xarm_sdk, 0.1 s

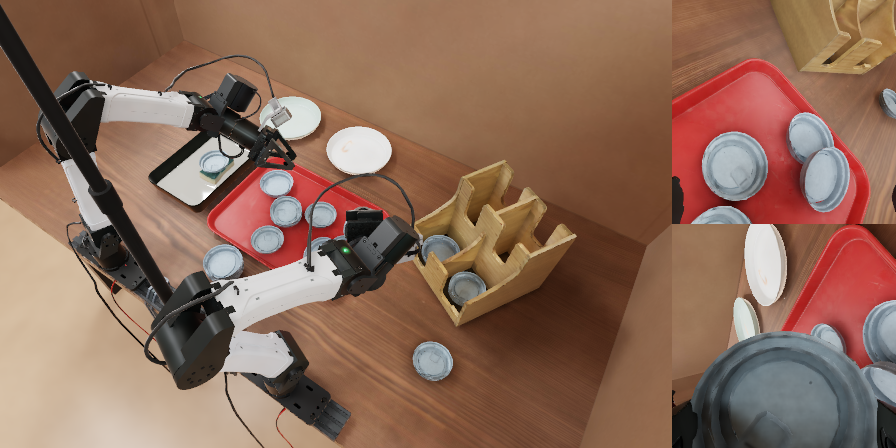R 302 -241 203, 70 49 -52, -42 -31 -86, 80. L 383 9 182, 25 -84 -48, -67 -51 54, 95. Camera -165 -501 965, 48 33 -81, 57 -82 0
right.set_servo_cartesian([301.8, -241.0, 202.6, -121.1, -0.8, -54.9])
right.set_gripper_position(713)
left.set_servo_cartesian([382.7, 8.8, 182.2, 131.8, -43.5, -14.8])
left.set_gripper_position(843)

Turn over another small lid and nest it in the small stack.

right.set_servo_cartesian([264.3, -316.3, 179.9, -136.0, -19.4, -59.3])
right.set_gripper_position(682)
left.set_servo_cartesian([402.6, 44.1, 158.8, 153.8, -30.0, -17.3])
left.set_gripper_position(848)
